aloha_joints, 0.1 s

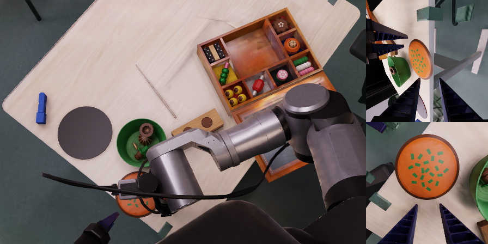R joints -52 -35 70 -109 -47 81 -71, 271 -48 20, 9 15 -99, 89 -45 1, 41. L joints 5 42 -23 -113 70 45 -121, 273 88 34, 25 -70 -67, -22 63 -75, 36. Camera 136 -16 1105, 23 -14 -96, -54 -84 0
[0.079, 0.726, -0.408, -1.966, 1.218, 0.781, -2.120, 0.34, -0.913, -0.613, 1.213, -1.909, -0.814, 1.418, -1.232, 0.40]

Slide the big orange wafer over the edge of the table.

[0.079, 0.726, -0.408, -1.966, 1.218, 0.781, -2.120, 0.34, -0.907, -0.608, 1.221, -1.894, -0.805, 1.408, -1.237, 0.39]
